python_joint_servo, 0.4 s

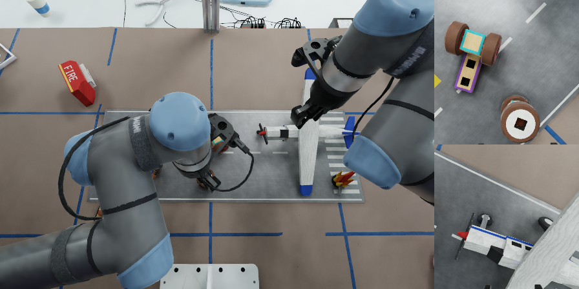R joints 46 -61 110 -106 120 28, 476 -254 188, -2 -1 -100, 42 -91 0, 48. L joints -24 -136 -100 -78 -107 -26, 353 25 124, -1 -1 -100, -73 -69 2, 69. Camera 226 -18 691, 35 -1 -94, -1 -100 1
right.servo_j([0.806, -1.065, 1.922, -1.842, 2.091, 0.495])
right.gripper.move(0.048)
left.servo_j([-0.424, -2.379, -1.744, -1.361, -1.871, -0.459])
left.gripper.move(0.069)

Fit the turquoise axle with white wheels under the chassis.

right.servo_j([0.813, -1.116, 1.914, -1.783, 2.093, 0.490])
left.servo_j([-0.403, -2.387, -1.742, -1.351, -1.839, -0.481])
